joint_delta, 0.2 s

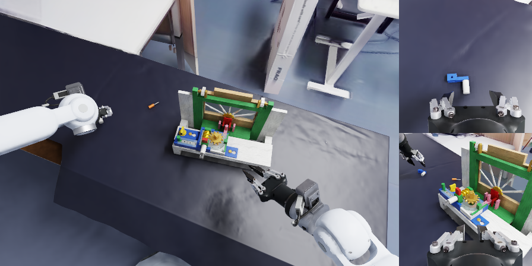R joints 16 13 -64 120 72 -22 -14, 460 -111 186, 48 66 -57, 81 -58 1, 24. L joints -40 -23 93 -98 -145 5 -62, 530 465 81, 38 34 -86, 64 -77 -3, 68. Camera 198 -45 898, 42 14 -90, 31 -95 0

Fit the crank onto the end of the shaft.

R500500500500500500500499 L518500508547499509521500
